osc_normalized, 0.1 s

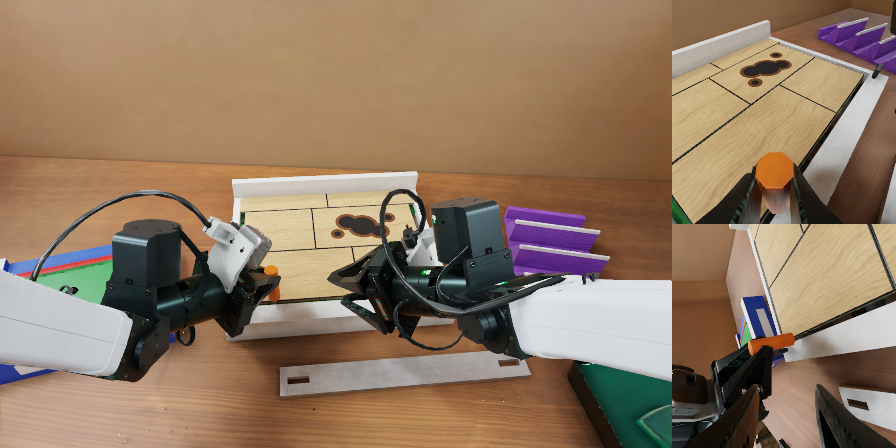R 347 -5 126, 39 77 -50, -22 -45 -87, 39. L 377 101 101, 65 -64 -41, -69 -72 2, 18. Camera -19 8 590, 72 0 -69, 3 -100 3

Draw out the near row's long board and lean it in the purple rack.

[0.000, 0.000, 0.000, 0.000, 0.000, 0.000, 0.18, -0.001, 0.002, 0.002, -0.012, -0.005, 0.057, 0.96]
